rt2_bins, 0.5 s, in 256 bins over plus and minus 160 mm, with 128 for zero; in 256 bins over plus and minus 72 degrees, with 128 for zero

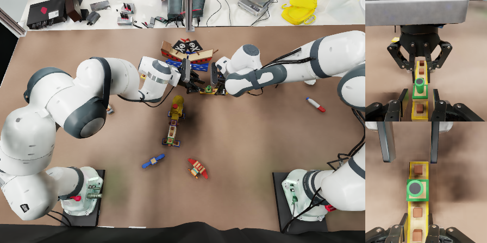R 504 -152 19, 0 25 -97, 100 -2 -1, 31. L 503 -65 76, -4 -84 -54, -100 4 0, 42. Camera 10 0 946, 31 4 -95, 1 -100 -4

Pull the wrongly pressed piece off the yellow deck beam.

0 128 128 128 128 128 128 254 128 116 121 128 128 128 132
